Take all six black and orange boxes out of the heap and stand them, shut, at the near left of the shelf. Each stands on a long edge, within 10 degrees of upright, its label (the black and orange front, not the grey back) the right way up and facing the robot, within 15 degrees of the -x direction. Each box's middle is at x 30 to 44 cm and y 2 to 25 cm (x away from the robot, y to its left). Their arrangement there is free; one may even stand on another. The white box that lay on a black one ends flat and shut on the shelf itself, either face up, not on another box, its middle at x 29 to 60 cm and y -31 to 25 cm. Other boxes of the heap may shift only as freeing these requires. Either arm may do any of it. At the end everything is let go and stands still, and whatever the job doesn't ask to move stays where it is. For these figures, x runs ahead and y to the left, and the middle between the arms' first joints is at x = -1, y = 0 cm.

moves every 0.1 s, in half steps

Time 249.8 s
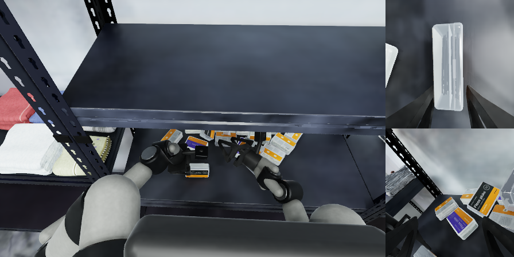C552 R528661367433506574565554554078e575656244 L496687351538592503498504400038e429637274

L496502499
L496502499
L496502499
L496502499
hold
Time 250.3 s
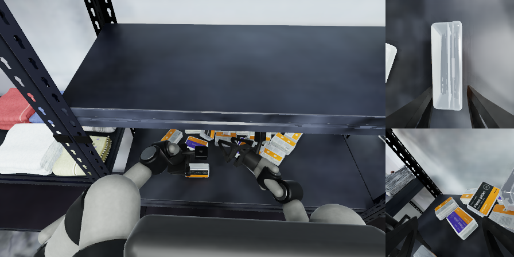C552 R528661367433506574565554554078e576656244 L495688351538593503498504400040e428637275

hold
L504488499
L510476501
L523448500
L537424500e490462545
Re516494502 L536430528502480494510e507478550
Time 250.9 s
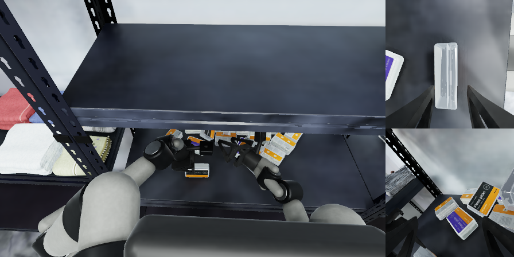C552 R528661367433506574565554554078e576655245 L500679351538592502501502400042e429635279

Re518494503 L525448559501458488510
L527470578501444482505
L526488580499438481500
L524492581499434481500
L527490578500434477500
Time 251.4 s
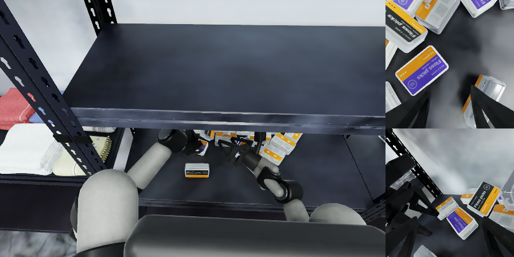C552 R528661367433506574565554554078e578655245 L504673370543587524552498414049e445641287

L525492577498434477500
L525496575496434478500
Re516494502 L527494576498436477500
Re518492503 L529492576498436477500
L526496563496442478500
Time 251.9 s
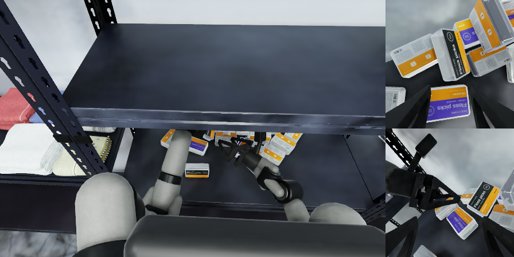C552 R528661367433506574565554554078e579654245 L506673390536581547589485457049e477648291

L527494553497450481500
L519492538500466485500
L515494523499478489500
L506498510500490494500
L502504501
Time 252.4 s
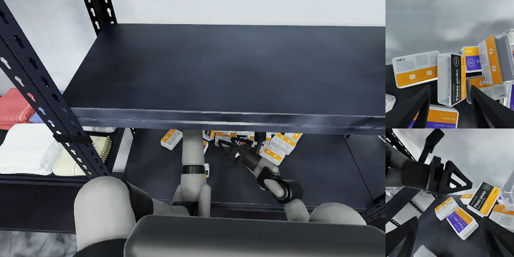C552 R528661367433506574565554554078e580654245 L510672397532578554595477478049e496644293

hold
hold
hold
hold
hold
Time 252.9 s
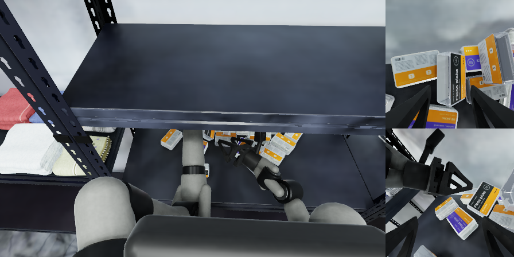C552 R528661367433506574565554554078e580654245 L510673396532578554595476478049e497644293

hold
hold
R515500500 L498504499498500493500
R527500499 L497508497497502487500
R563502496 L496516493494504469500
R586502490 L498520491493506457500
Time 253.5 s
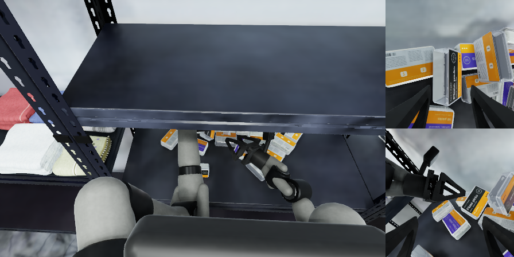C552 R537659368434505575565553554078e583652245 L509676395545574550589460479049e496644292

R597508487 L488526492494502467500
R589516485494498498500 L502524494496504476500
R564514486 L519518497499504487500
R536510489e523486492 L517520498
R507510489497494503500e516490496 L519518499
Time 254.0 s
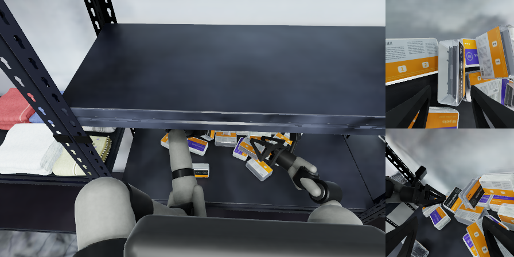C552 R555660367434507575566553553078e590649242 L509681395555568549583448478049e495645292

R502510492 L519522499
R499502496 L519524499
R497498495 L517522498
R497500495 L515520498
R497500495 L515518500
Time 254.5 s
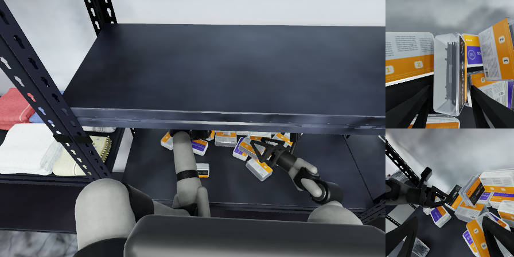C552 R555661366433507574565554554078e590648242 L513686395555568549583449478049e498645291

L511512499499500498460
L504504499499500498460
L503504497498500499465
L501506496498500499465
L501504498498500499465
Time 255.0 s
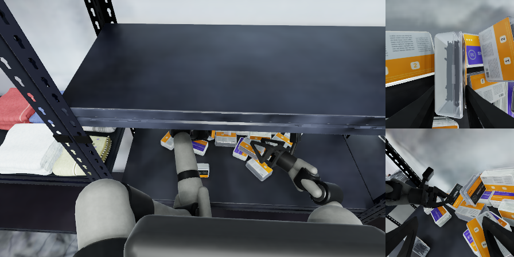C552 R555661366433507574565554554078e590648242 L513687395555567549583448478035e498645291

L501504498
L501504498
L501492498
L501478498
L504450486503506503490
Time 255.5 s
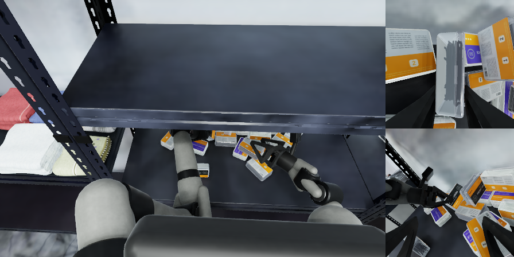C552 R555661366433507574565554554078e590648242 L514686394556568548582447480033e498644291

L509424475507514506468e461518490
L513450435515534514471
L518490397521550520471
L516512395522558525471
L508526403517558528490
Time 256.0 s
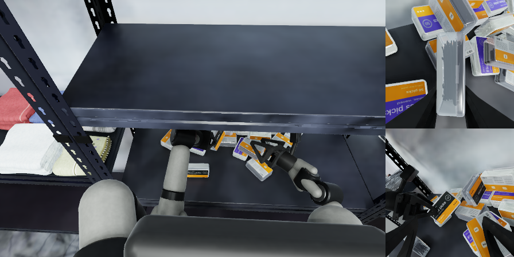C552 R555661366433507574565554554078e590648242 L518679375559572536576465445029e477654280

L508508425522560527490
Re510494501 L512494439525564523490
Re510492501 L509494451524562525490
L509494451524562525490
L509494453524562525490
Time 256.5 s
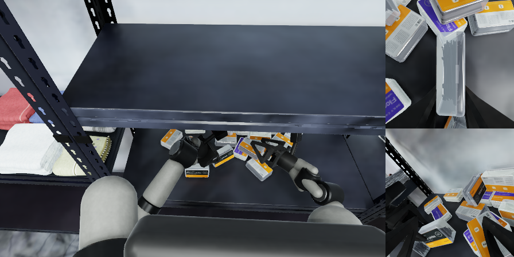C552 R555661365433507574565554554078e592647242 L522681359558579519539493408029e452650277

L504494455524562527490
L502494461522554525490
L503492468519546520490
L502492476513532514490
L502492484508522508490
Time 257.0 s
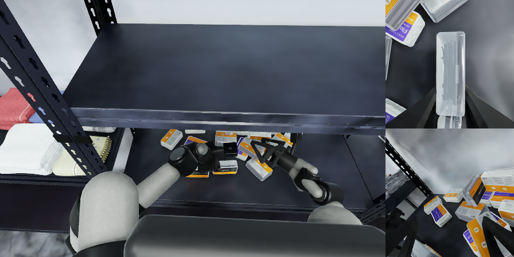C552 R555661365433507574565554554078e592647242 L523682351549586510502511401029e440642281

L502490494505512504490
L503490497502506501490
L503490497
L503490497
L503492497
L504492495
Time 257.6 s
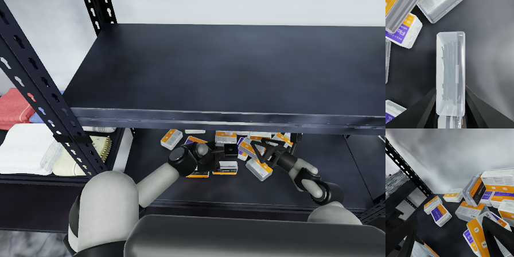C552 R555661365433507574565554554078e592647242 L523681351549587510499512401029e439641281

L502492499
L502496499
hold
hold
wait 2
R497502512496504499469 L498512499
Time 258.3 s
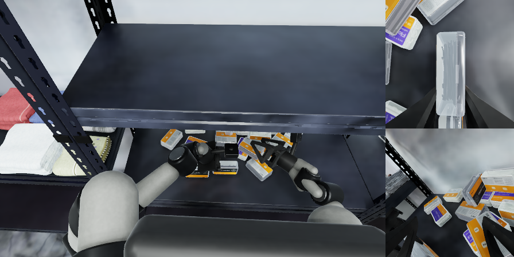C552 R555661366434507574565554553072e591648243 L523680351549586510497513401029e439641281

R494506523490508497469 L495524496
R484508552480518499482 L486536498
R481510578469526498500 L478548498
R468510601461532498500 L460538504
R470508618458538495500 L449520503
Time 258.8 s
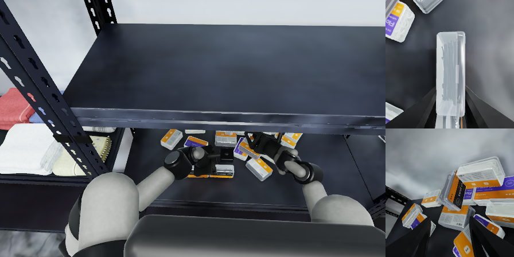C552 R552667379450528582575561525047e586651255 L520686350549587509495513401029e438642278

R466498609463534498500 L439512504
R470492595469528498500 L438512498
R476496564480518499500 L443512495e461478483
R480496542487510501500 L441514496e461476483
R489500518493506502500e417506525 L447514498
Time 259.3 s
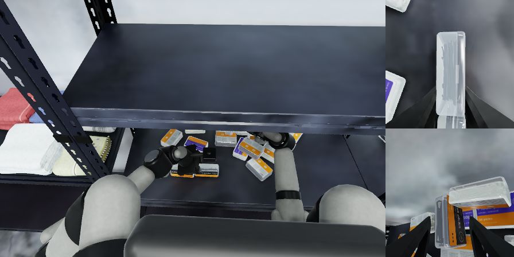C552 R546668399469549581579561493047e564652280 L506686351550586509495513401029e429638274

R493504504e447504511 L456512501
R494504498 L481510495
R499504498 L488510497
L495510496
L495510496
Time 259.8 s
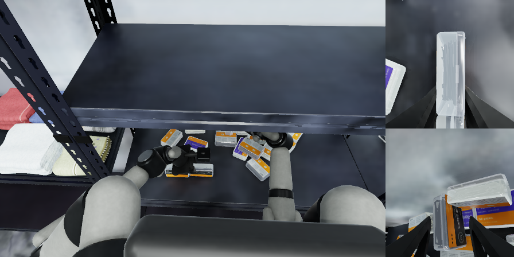C552 R546669400470551580579561490047e558652281 L502687351549587509496513401029e427636273

L494510498
L495510496
L497508497
L497508497
L497506497
L497506497
R496500499500498494500 L499506498499500502516
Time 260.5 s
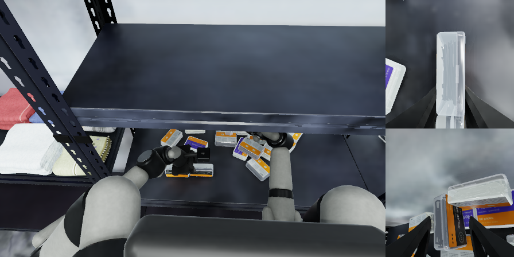C552 R546669400470551580579561491047e558652281 L502687351549586510496514401029e426636272

R492500498499498487500 L499506498499500502516
R485500496499494473500e484500504 L496506499499498502515
R481500495498492462500e481498507
R472498497498492460500 L505488504
R468498495498492456500 L514474504
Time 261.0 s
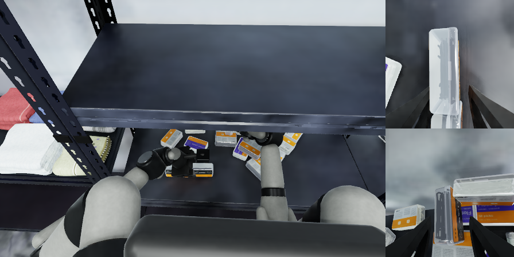C552 R540671398481560578593536495047e555652282 L501688350548587509498512401044e426636272

R478496496497492451500e478494511 L530442504e496480530
R482492499499494452500 L544412508e496472545
R477494502502492461500 L501420513505504497500
R477504500501492467500 L452448510
R498528501499498479500e486500498 L437484502
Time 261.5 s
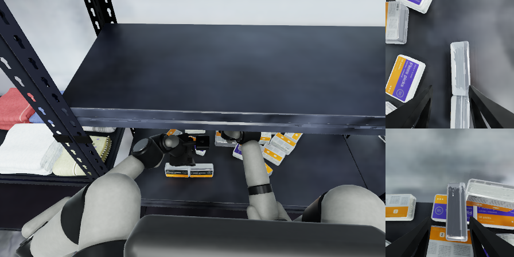C552 R535670397498564577600502502047e552651283 L498673354548587513499515401044e422630276

R504544501498502491500e480506490 L462502486494502500500
R498542499 L492498485e484480498
R494538498 L499494496e488478507
R499526502 L503494503
R501522502e475504491 L503490505
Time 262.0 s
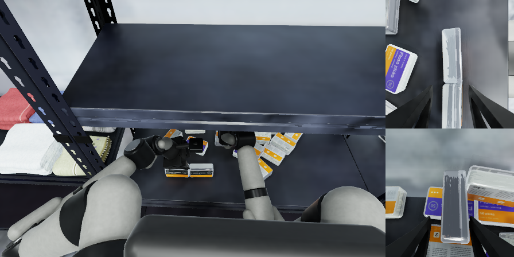C552 R536679397500564576600499501047e550652282 L495674351549587509498512401044e419627274

R502514501500500500460e468504489 L510490503509504498508
R494508498499500502460 L516488502516508496508
R493500502501500502468 L531480502529514493505e488486492
R498500501500500500472 L539480500539518492500e485484486
R496484501500498500472e474498497 L550474499549524488500
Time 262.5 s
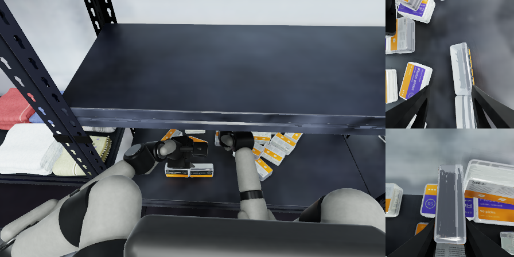C552 R536681397500565576600499501029e546652280 L502670353555580524488536408051e417625272

R498470501502498501472e469498500 L556472499558526487500
R500442494501496513490 L562472494558526487500
R504422486499488520490 L562472492558528487500e503506490
R518438474498476539490 L563468496560528485500e509510498
R527464462495466555490 L557472503559526487500
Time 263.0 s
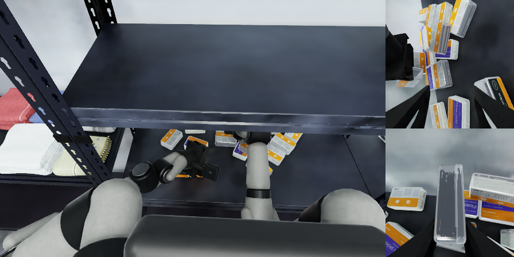C552 R535668394480564574598518511029e546653280 L516664351570557543476576439051e417627268

R538484450491464556490 L558464507562526486500
R528482450493460556490 L565460503561528483500
R525470453494460559490 L564464503559526483500
R530468450495460557490 L563460505561526483500
R537472442493460556490 L565456505562526484500e550532536
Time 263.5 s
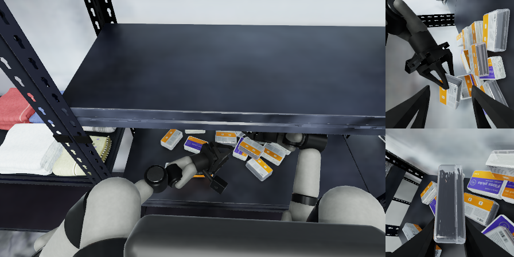C552 R545662379423538551560570539029e569652276 L532657351588518544480598500051e428638270

R541476434491462558490 L565454505562526484500e557530542
R556470422491464556490 L559458506554524486500
R564460410493462556490e618452464 L552462506547522486500
R570462411496470545490e610448455 L539470502534516490500
R571472416495476534490 L526476503521510493500
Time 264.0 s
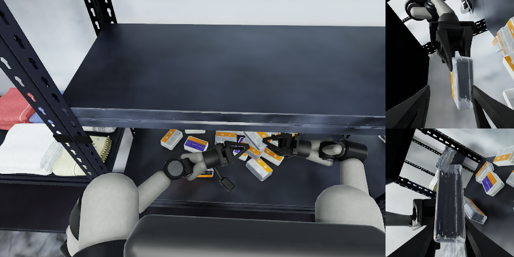C552 R558652358402496521506589545029e593643269 L543650351595494530493591540051e439643278

R546482438496484524490 L514484502511504497500e522514502
R529492462496492514490 L508492502e517514492
R513494483500496506490e528478487 L503492505
R505498495e520482495 L504492499
R506506502 L504490501
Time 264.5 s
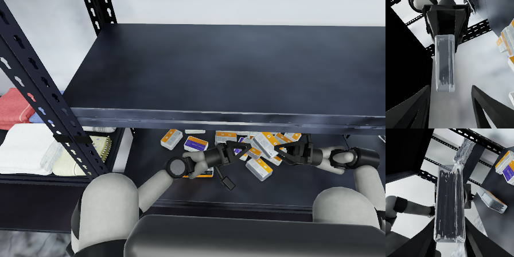C552 R563650350402486515494590543029e601638264 L544650351596493529494590543051e441644278

R503502503 L504490501
R503500503 L501492502
R503500505 L501496502
hold
hold
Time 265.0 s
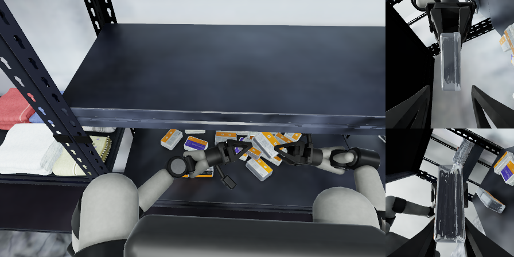C552 R563651350402487515495590543029e601638264 L545649352595492529494590544051e442645279

hold
hold
L514500504
L528500505
L541498511
Re519480497 L551500512
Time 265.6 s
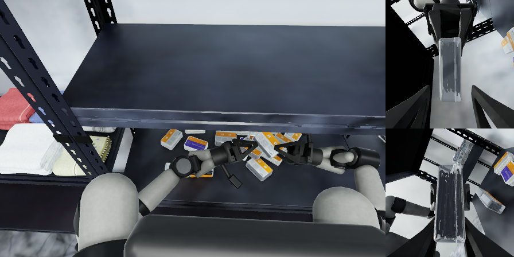C552 R563650350402486515494590544029e601638264 L550649353595492529495590544051e446646280

Re524476496 L544494514
R504502499 L536494512
L519500507499500502460e522506504
L507502504499500502460e511506499
L501502502500498500463
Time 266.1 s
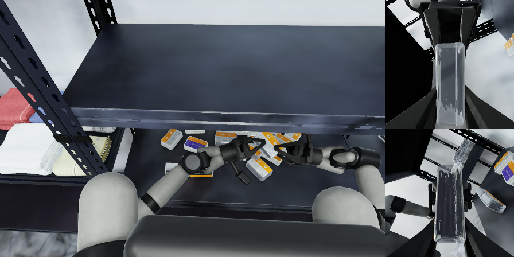C552 R563650350402487515494590544029e604635264 L556648355596493528494590544029e451647282

L502500501501498498472
L500502500498500499472
L500502500498500499472
R500502500498500499523
R500502500498500499523
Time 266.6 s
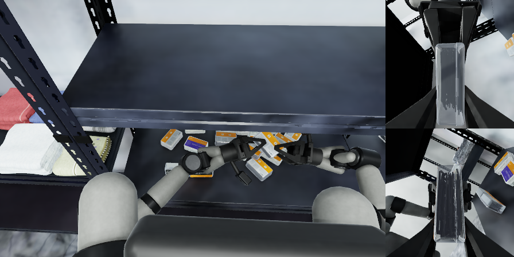C552 R563650350402487515495590543039e604635264 L556648355596492529494590544029e451647282

R500500500500500500520
hold
hold
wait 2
R514500495
R528504495
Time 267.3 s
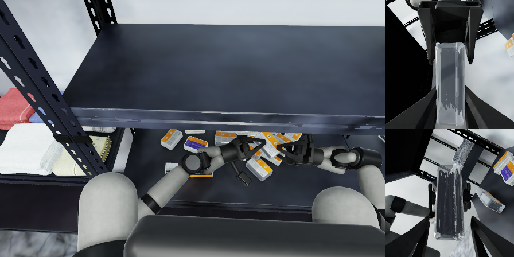C552 R565650350402487515494590544050e605634264 L556648355595492529494590544029e451648282

R559514495502500492500e537454502 L493504502493496502490
R578524496507500483500e544436506 L486508505486494505490
R545528518517500459525 L467518506473486509490
R494534538529498439525 L452530510459478514490
R462532548535496433514 L440540507448474517490
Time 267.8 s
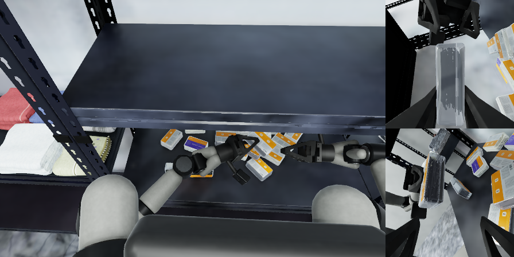C552 R573658354403517515523580556074e611625265 L550650357591506540485597519029e447648276

R465538546532496434500 L434544507441470519490
R465544544532496434500e501492513 L429542510438468521490
R467540547532498434500 L431544508439470519490
R468534547533498432500 L432542506439470519490
R474534551533498432500 L432542506438470521490
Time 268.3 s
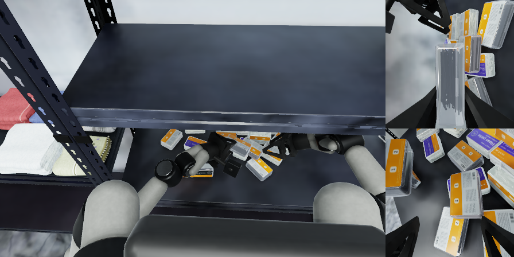C552 R566669364425562523556541572075e611624268 L534660360575542550473590465029e440648267

R471528546530496442500 L434536505439470519490
R474524543527498447500 L433536509439470519490
R485514533521500462500 L434534507439470517490
R489502524515500477500 L435528509441470517490
R502498515508502488500 L438514516444470516490e499480558
